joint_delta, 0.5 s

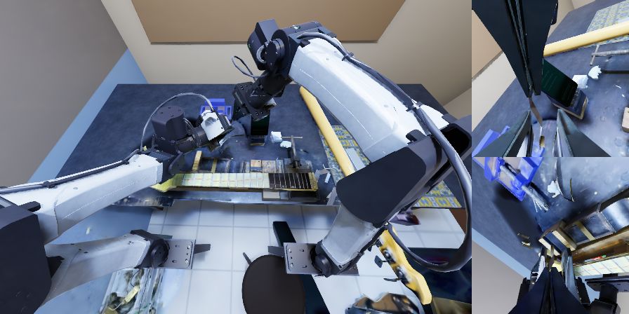R joints 26 112 116 -71 -26 81, 370 14 231, 12 54 -83, -73 -52 -44, 3. L joints -18 82 38 29 31 36, 364 39 198, 62 -75 -23, -75 -49 -45, 25. Camera 35 0 570, 49 3 -87, 3 -100 -2

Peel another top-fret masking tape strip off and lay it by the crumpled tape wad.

R500500500500501500497 L498514504508482491478
